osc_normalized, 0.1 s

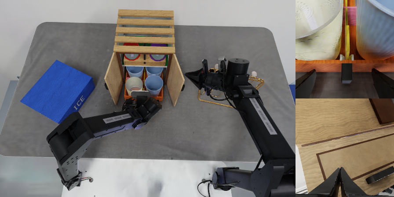R 383 -152 223, 48 76 -43, -33 -30 -90, 0. L 349 26 30, 70 0 -71, 1 -100 0, 76. Camera 1 1 855, 40 0 -92, 2 -100 1

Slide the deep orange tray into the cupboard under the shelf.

[-0.009, 0.028, -0.057, -0.026, -0.027, -0.005, 1.00, 0.090, -0.006, -0.001, 0.000, -0.022, 0.004, -0.68]
